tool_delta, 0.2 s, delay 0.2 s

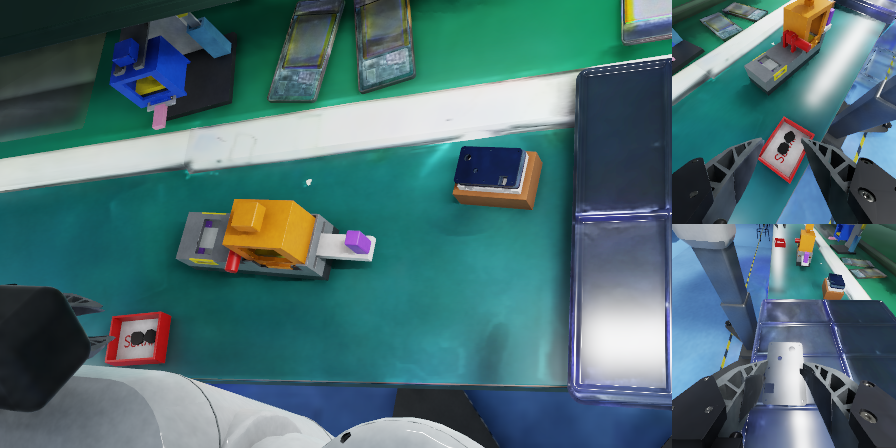R 87 713 186, -69 71 17, 18 -6 98, 44. L -707 737 293, 51 81 29, 49 0 -87, 45. Camera 817, -41 82 41, 89 45 0

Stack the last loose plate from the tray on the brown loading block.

R502501499500500500456 L500500500500500500501
